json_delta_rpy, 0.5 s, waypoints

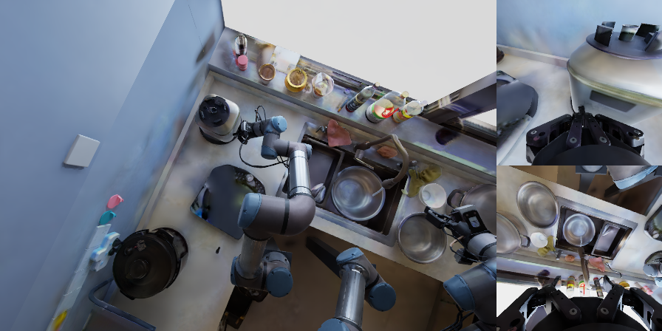R 381 -278 514, 48 2 -88, 0 100 2, 87. L 654 502 105, -7 69 -72, 100 9 0, 0. Camera 349 385 1358, 12 2 -99, 13 -99 -1

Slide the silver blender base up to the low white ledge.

{"left": {"position": {"x": -0.8, "y": 7.4, "z": 13.5}, "rotation": {"roll": -0.1, "pitch": -0.1, "yaw": -1.1}}}
